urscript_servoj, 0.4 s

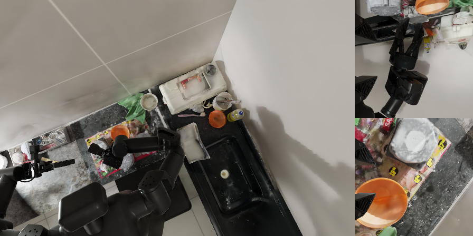R joints -36 -32 68 -118 -105 59 -84, 306 -28 132, 39 5 -92, 59 -78 21, 44. L joints -50 63 -76 -79 83 55 -81, 297 194 255, -23 -97 -3, -9 -1 100, 54. Camera 134 -370 1490, 13 -5 -99, -39 -92 0
servoj([-0.6369, -0.5508, 1.1804, -2.0636, -1.8271, 1.0215, -1.4627]) # right
rq_move(145) # right
servoj([-0.8733, 1.1050, -1.3210, -1.3826, 1.4429, 0.9645, -1.4111]) # left
rq_move(121) # left

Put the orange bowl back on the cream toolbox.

servoj([-0.6325, -0.5205, 1.2115, -1.9374, -1.6421, 1.0155, -1.2743]) # right
rq_move(148) # right
rq_move(119) # left
